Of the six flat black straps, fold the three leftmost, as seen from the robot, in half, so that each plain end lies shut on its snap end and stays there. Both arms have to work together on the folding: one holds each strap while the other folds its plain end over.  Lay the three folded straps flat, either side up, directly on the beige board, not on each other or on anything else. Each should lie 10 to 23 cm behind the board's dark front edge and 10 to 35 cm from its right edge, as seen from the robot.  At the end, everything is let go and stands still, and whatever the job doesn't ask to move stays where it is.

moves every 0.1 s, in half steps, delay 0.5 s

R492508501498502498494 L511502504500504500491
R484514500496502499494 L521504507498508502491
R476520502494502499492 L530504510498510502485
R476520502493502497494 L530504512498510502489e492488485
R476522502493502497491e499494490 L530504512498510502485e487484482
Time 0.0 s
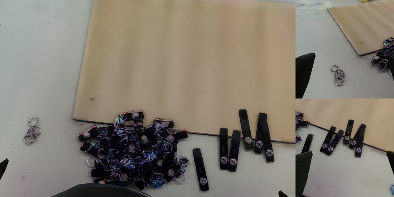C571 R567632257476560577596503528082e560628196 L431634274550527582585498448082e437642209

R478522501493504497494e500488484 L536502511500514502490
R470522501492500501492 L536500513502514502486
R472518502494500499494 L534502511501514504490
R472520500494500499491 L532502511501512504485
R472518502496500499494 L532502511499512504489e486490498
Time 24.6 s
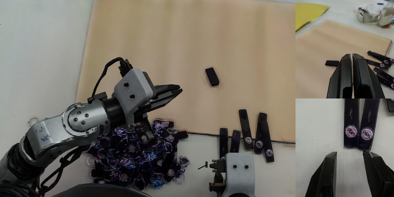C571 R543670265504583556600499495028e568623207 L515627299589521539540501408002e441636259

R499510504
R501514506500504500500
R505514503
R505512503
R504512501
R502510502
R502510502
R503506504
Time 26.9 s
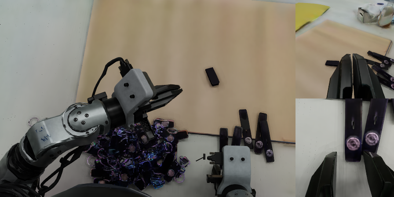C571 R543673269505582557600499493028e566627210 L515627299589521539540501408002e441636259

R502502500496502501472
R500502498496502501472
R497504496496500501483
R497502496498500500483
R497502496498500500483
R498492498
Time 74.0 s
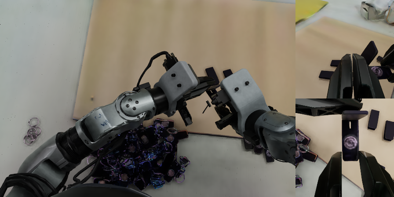C571 R539646296470579554587500549017e570610238 L533640308589522539540502408001e454636264

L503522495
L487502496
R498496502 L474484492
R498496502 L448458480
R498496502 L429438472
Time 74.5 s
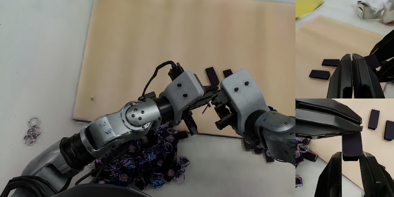C571 R539646296470579553587500549017e570610238 L535641304589522539540501408001e455637262

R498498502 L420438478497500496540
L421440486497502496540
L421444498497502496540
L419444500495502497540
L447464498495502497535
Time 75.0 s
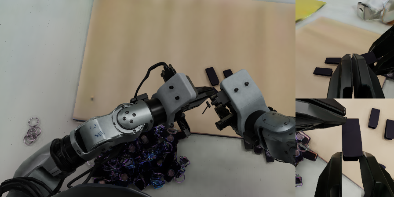C571 R539647296470579553587500549017e570610238 L530637302589522540540502408001e451636262

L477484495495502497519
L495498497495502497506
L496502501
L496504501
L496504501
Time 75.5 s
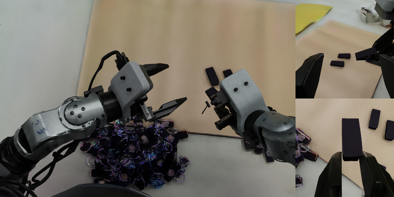C571 R539646296470579553587500549017e570610238 L512625301589522540541502409069e438632261

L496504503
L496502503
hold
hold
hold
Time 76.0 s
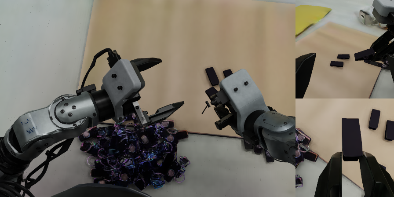C571 R539646296470579553587500549017e570610238 L511623301590521539540501408080e436631260

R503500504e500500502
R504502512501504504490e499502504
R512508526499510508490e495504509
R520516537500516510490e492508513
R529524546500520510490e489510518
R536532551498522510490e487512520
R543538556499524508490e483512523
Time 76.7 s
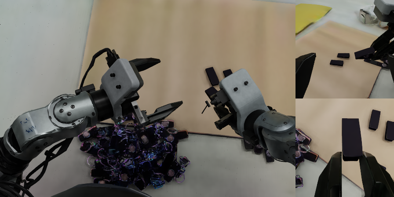C571 R539646296469579554587501549017e570610238 L510624301590521539540500408080e436631260

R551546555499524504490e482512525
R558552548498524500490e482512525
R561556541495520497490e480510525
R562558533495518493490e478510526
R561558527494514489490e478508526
